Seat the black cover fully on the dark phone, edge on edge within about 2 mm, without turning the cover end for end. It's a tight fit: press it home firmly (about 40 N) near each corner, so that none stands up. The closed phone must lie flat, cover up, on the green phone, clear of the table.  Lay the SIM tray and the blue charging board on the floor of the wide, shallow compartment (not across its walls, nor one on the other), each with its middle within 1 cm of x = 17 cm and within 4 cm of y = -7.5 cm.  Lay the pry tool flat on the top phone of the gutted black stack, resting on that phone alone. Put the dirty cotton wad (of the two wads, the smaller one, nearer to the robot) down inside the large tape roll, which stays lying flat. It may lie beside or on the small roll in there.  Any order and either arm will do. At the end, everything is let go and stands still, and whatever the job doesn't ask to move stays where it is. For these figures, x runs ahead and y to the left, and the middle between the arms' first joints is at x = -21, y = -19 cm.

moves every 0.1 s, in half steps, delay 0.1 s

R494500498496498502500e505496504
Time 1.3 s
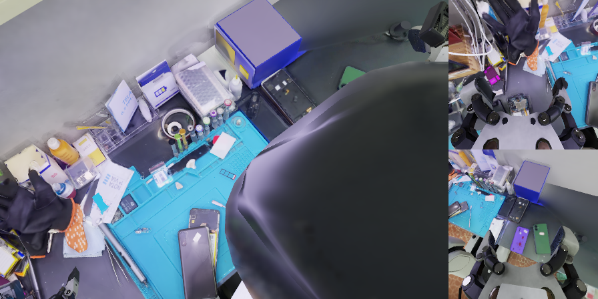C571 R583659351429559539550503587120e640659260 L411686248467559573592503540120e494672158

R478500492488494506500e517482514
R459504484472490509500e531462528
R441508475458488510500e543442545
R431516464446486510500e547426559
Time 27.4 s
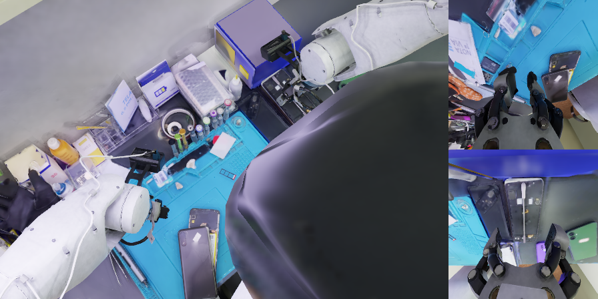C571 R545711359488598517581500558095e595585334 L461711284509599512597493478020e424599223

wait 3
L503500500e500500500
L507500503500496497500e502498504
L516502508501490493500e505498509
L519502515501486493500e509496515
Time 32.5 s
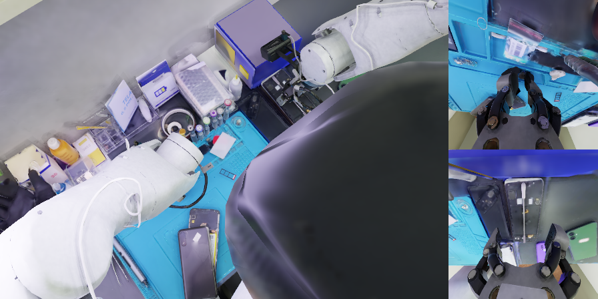C571 R545711359488598517581500558095e595585334 L472723300493600505559500581009e453597254

L502502501500500500491
L502484501
L503466500
L503472500
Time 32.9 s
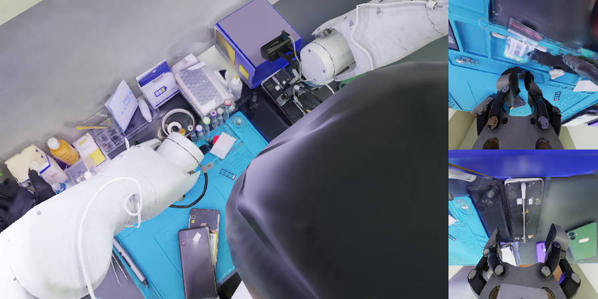C571 R545711359488598517581500558095e595585334 L472722300493600505559501581009e453596254

L501490498
hold
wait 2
L494498501501518498491
L488496506506534499491
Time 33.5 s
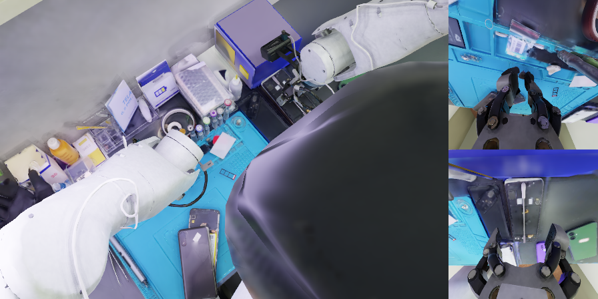C571 R545711359488598517581500558095e595585334 L472718300493600506562500579009e452593253

L481494505507536501491
L482492503507536501491
L479492504507536501491
L478492505507536501491
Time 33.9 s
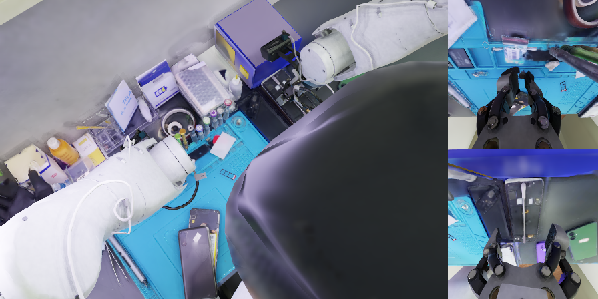C571 R545711359488598517581500558095e595585334 L469717302495599512579496562009e452590252

L477492507507536501491
L478492508507536501491
L478492508507536501491
L477492507507538501491
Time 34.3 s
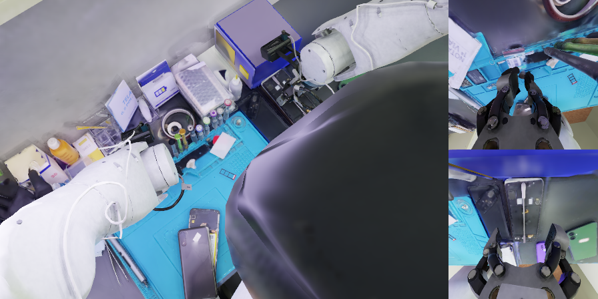C571 R545711359488598517581500558095e595585334 L465716304499598519593494537009e452587251

L475492508507536501491
L474490510507536501491
L473488514509536502491
L470488517509536502491
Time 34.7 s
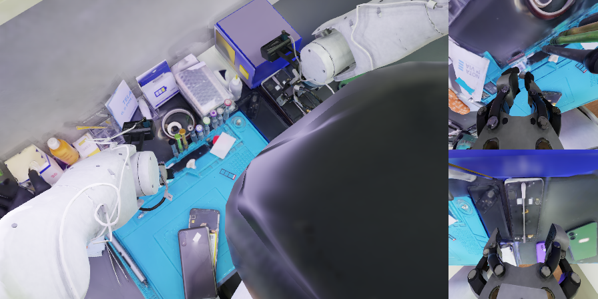C571 R545711359488598517581500558095e595585334 L461714306506597524600492505009e451585249

L472486521507536501491
L471486523507536501491
L470484527509536502491
L470484530509536502491
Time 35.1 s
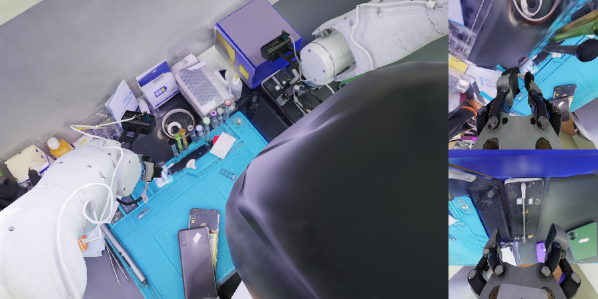C571 R545711359488598517581500558095e595585334 L457711309512596526598493480009e451584249

L477484538509536502491
L480484543510536500491
L491484555508536499491
L499486564507536501491
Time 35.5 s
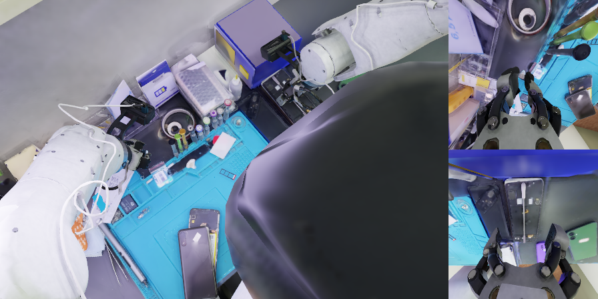C571 R545711359488598517581500558095e595585334 L452707318521594528587496451009e451587250

L518494569509530502491
L534502569507524501491
L544508564506524499491
L546516558503516500491
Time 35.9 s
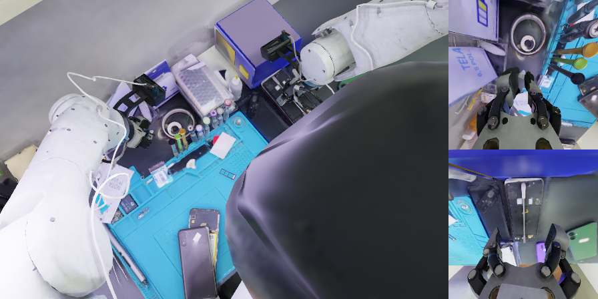C571 R545711359488598517581500558095e595585334 L456706331526593527574499433009e454596255

L549524550503508500491
L551528544503508500491
L537522530501506498491e511552509
L531522525e507550503
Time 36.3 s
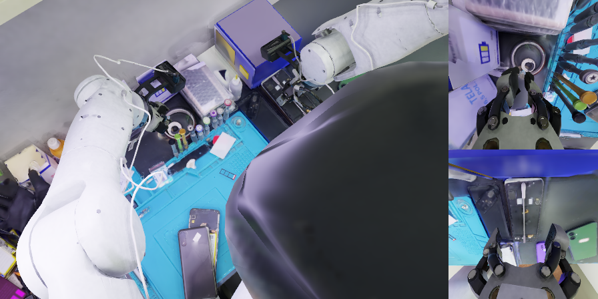C571 R545711359488598517581500558095e595585334 L465710340527592527569501428009e460606259

L531522522
L532522518
L526520513
L517514511
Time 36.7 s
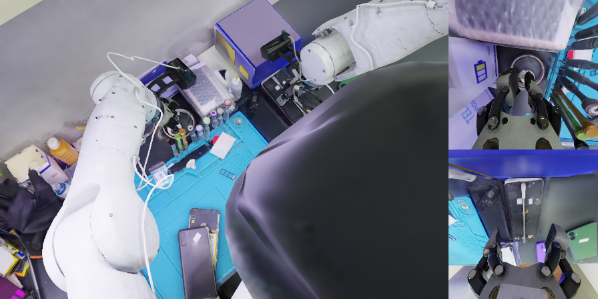C571 R545711359488598517581500558095e595585334 L470714345528592527569500428009e463615260

L511516506
L506516502
L503516497e495524493
L501514498e494524495
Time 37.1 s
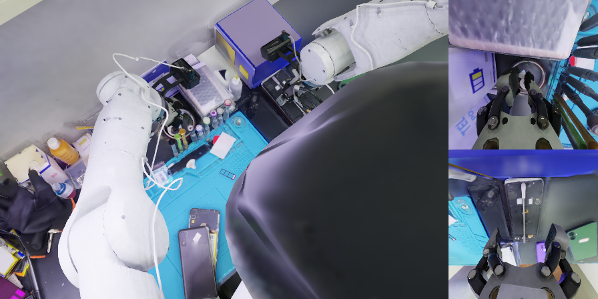C571 R545711359488598517581500558095e595585334 L472717346528592527569501427009e465619261

L506510502
L503512500
L503512500
L503508500
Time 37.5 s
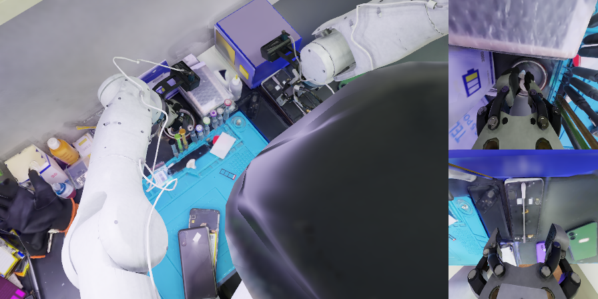C571 R545711359488598517581500558095e595585334 L472719346528592527569500428009e464623260

L501504498500502500514
L501502498500502500512
L503502500500500500509
hold
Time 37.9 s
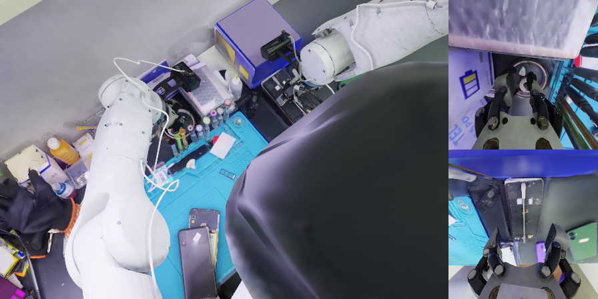C571 R545711359488598517581500558095e595585334 L472720346528592527569500427019e464624260

hold
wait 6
L500486500
L500472500
L487446494499512504500
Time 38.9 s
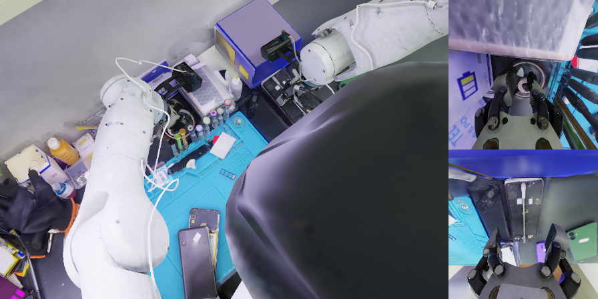C571 R545711359488598517581500558095e595585334 L473719345528592527569500427019e464623260

L480432486498524509500
L478416482500530513500
L480410474500532513500
L486410463500532513500e471406479
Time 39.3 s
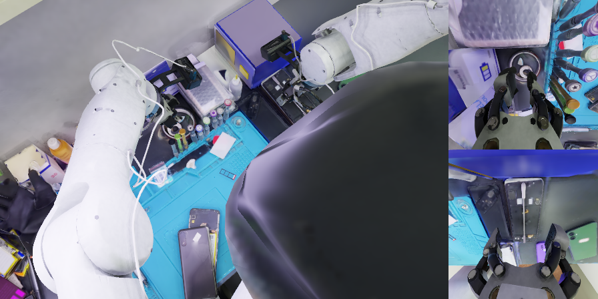C571 R545711359488598517581500558095e595585334 L470705342527594521555503416019e461608259

L493414455498532512500e472408472
L516420446498534509500
L522428438498534512500
L530454434500532510500
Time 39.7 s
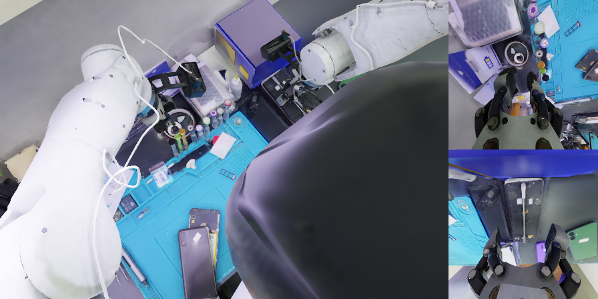C571 R545711359488598517581500558095e595585334 L470690331522597513532505406019e457590255

L536474439501528508500
L534486448498522506500
L538498453499522507500
L543512453500524510500
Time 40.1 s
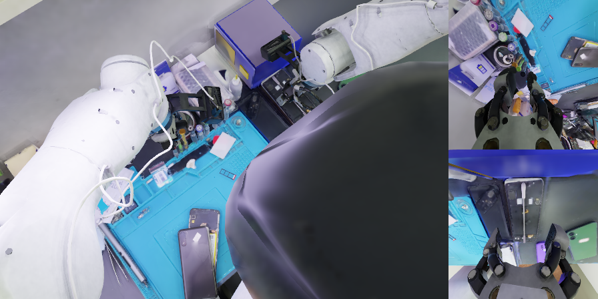C571 R545711359488598517581500558095e595585334 L476685320517598509513506401019e457578250

L543514453497522507500e526476500
L543524463498522506500e529488508
L541536469500524510500
L542538467498522509500
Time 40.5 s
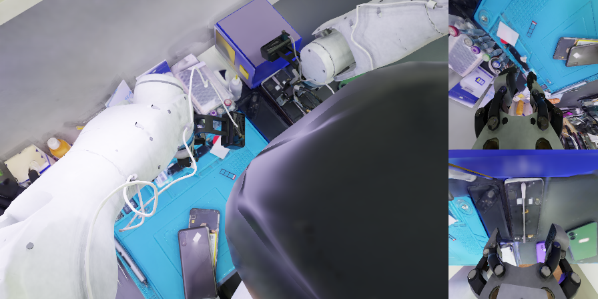C571 R545711359488598517581500558095e595585334 L485690311513599506497506400019e461575250

L541544474497524507500
L541552482498524509500
L541552484498522506500
L535554492498522506500e505548525
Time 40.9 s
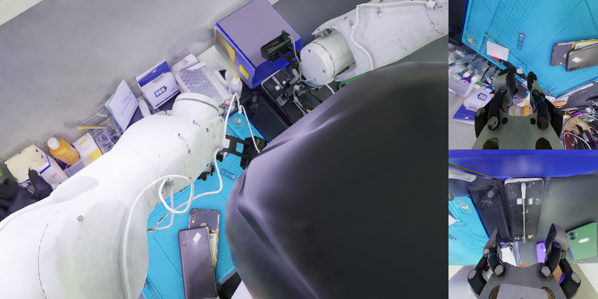C571 R545711359488598517581500558095e595585334 L493699307507600502480504402019e466579255

L531552500499520507500e499556523
L533546501499516504500
L527538501499514502500
L514522501499508502500
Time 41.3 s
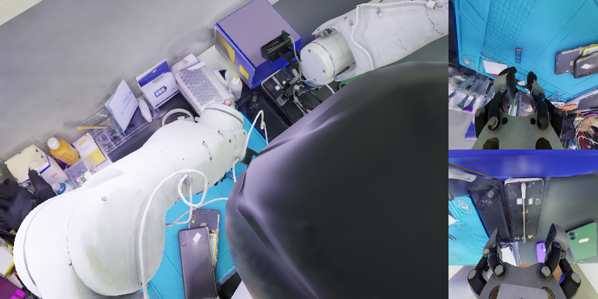C571 R545711359488598517581500558095e595585334 L499709306503600501466502406019e468588259

L507518501499506502500e489530504
L506518505500506503500e486534504
L512518504500504500500
L509514505499504502500
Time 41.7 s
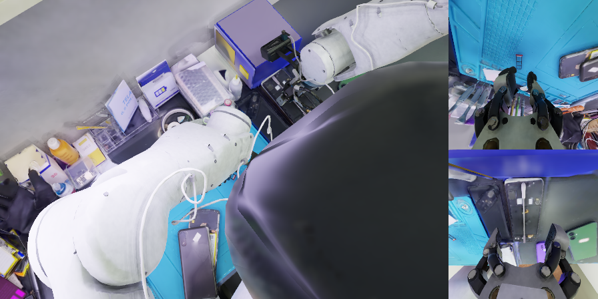C571 R545711359488598517581500558095e595585334 L501714306501600501461501408019e468594261

L505512504
L505510504500504500500e489524501
L503510503500504500500e486526501
L506510505500502500500
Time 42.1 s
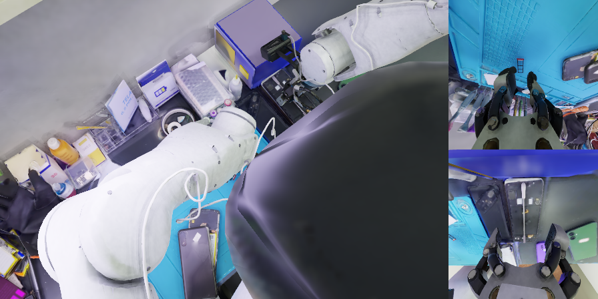C571 R545711359488598517581500558095e595585334 L502716307500600500459500409019e468597261

L503508505
L502504504
hold
hold
